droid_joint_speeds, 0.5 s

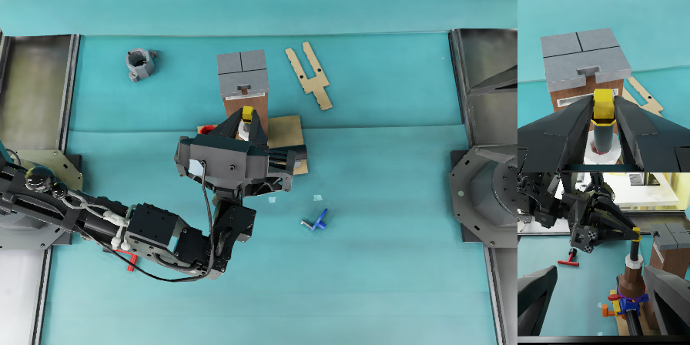R joints -6 -65 43 10 30 -9, 1 -230 404, 1 99 -14, 100 -1 -1, 60. L joints -18 16 -1 74 93 -110, 62 24 280, 95 -17 -24, -17 -98 3, 13. Camera -158 -3 784, 26 2 -96, 0 -100 -2

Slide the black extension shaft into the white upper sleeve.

[0.00, 0.00, 0.00, 0.00, 0.00, 0.00, 0.10, 0.02, 0.01, 0.05, 0.00, -0.03, -0.05, 1.00]
